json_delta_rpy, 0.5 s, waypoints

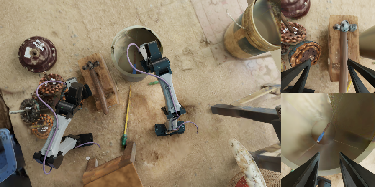R 412 -203 302, 30 15 -94, 44 -90 0, 44. L 313 201 226, 46 4 -89, 23 -97 8, 89. Camera 194 -124 1305, 5 -2 -100, -13 -99 1

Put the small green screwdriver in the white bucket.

{"right": {"position": {"x": -82.2, "y": -62.4, "z": -20.0}, "rotation": {"roll": 1.4, "pitch": -8.7, "yaw": 28.4}, "grip": 0.59}, "left": {"position": {"x": 0.1, "y": -0.3, "z": -0.3}, "rotation": {"roll": 0.4, "pitch": 0.2, "yaw": 0.0}, "grip": 1.00}}
